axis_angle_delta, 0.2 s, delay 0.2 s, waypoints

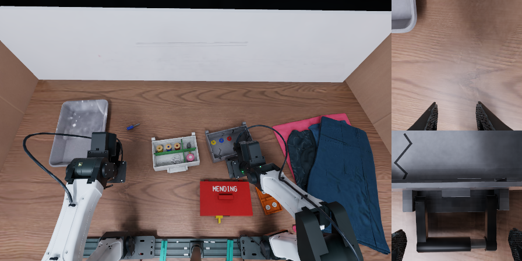R 306 -172 39, 43 10 -90, 25 -97 1, 82. L 232 295 172, 24 23 -94, 5 -97 -22, 30. Camera 41 18 876, 45 -1 -89, 0 -100 1

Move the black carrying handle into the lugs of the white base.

right position: 0.2 0.2 -1.6; rotation: -0.31 0.95 0.04 1.6; gripper: 8.3
left position: 0.0 0.0 0.0; rotation: -0.68 -0.59 0.44 0.7; gripper: 3.0
